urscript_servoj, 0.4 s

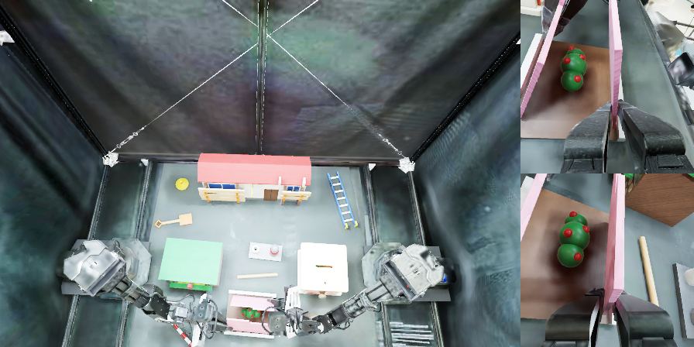R joints 32 15 36 -82 40 90, -106 -48 45, 32 69 -65, 90 -1 43, 3. L joints -37 14 54 -35 -48 0, -179 80 49, -16 -90 -41, -97 7 23, 4. Camera -216 4 1238, 43 -1 -90, 2 -100 2
servoj([0.5543, 0.2534, 0.6252, -1.4293, 0.6993, 1.5784]) # right
rq_move(243) # right
servoj([-0.6485, 0.2467, 0.9340, -0.6162, -0.8389, -0.0075]) # left
rq_move(240) # left

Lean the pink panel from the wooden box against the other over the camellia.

servoj([0.5659, 0.2735, 0.6160, -1.4204, 0.7278, 1.5605]) # right
rq_move(255) # right
servoj([-0.6230, 0.2718, 0.9476, -0.5543, -0.8627, -0.0879]) # left
rq_move(255) # left
